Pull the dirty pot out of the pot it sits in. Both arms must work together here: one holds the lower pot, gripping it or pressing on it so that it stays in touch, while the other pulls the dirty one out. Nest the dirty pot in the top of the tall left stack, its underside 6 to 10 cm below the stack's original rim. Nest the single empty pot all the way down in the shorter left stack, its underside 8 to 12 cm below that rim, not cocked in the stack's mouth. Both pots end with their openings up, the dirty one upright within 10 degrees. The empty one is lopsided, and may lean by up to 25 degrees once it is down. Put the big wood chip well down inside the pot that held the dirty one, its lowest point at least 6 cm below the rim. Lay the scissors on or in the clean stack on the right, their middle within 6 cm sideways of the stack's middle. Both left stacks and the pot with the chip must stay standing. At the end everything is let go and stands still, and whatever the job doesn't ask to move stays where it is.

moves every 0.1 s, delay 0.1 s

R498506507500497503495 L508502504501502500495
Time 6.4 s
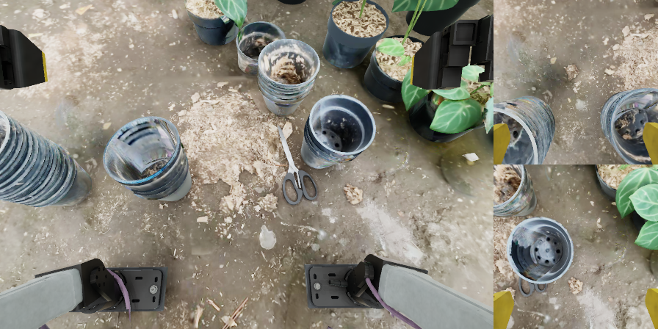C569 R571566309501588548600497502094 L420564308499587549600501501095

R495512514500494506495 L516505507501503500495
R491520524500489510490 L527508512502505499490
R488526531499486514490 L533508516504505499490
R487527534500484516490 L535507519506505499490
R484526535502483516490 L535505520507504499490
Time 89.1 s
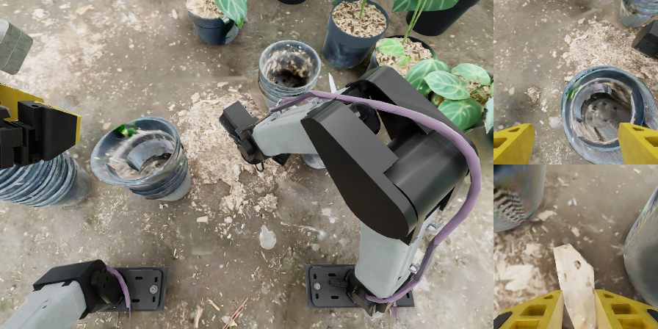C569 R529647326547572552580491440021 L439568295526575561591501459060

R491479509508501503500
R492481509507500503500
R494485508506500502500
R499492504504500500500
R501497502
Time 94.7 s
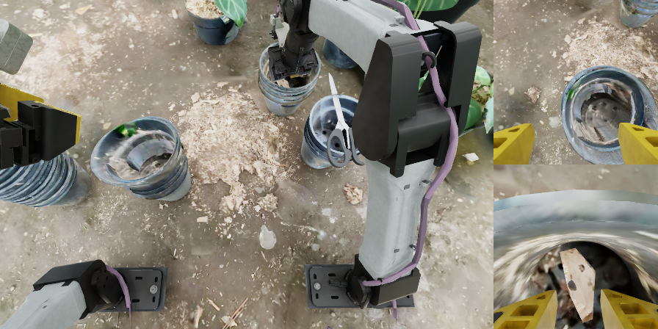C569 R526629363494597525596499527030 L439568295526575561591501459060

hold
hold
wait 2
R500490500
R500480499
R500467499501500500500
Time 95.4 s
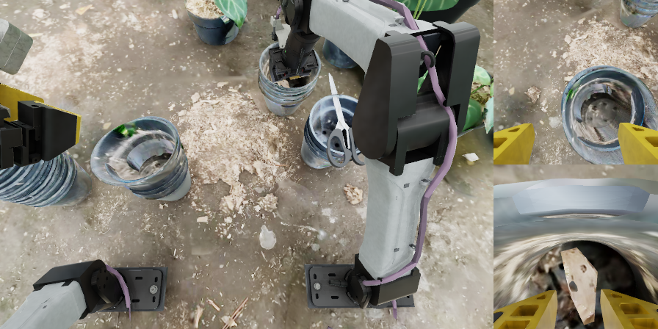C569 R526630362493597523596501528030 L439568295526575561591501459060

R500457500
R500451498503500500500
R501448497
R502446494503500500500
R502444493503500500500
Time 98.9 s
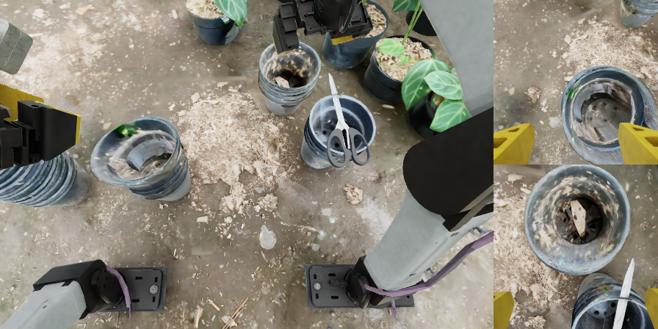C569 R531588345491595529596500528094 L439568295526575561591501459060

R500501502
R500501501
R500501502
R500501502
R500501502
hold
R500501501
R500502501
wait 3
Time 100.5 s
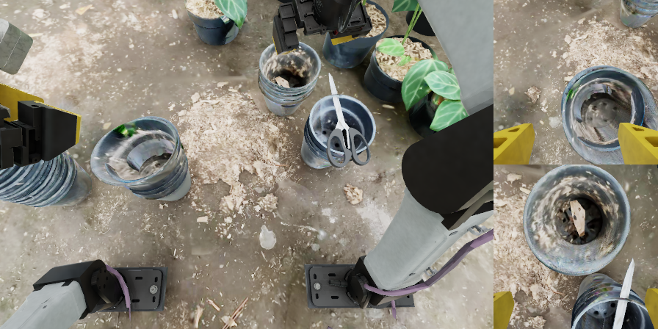C569 R531588345492595529596500528094 L439568295526575561591501459060

hold
hold
hold
hold
hold
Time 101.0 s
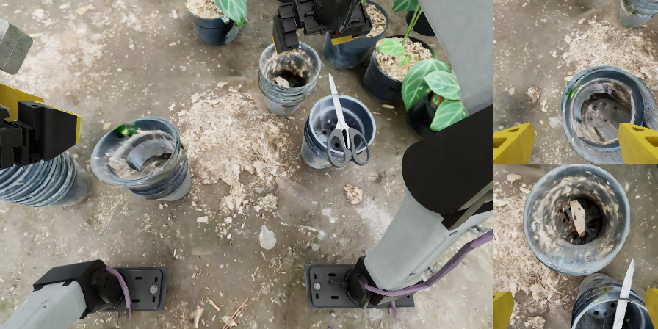C569 R531588345492595529596500528094 L439568295526575561591501459060

done
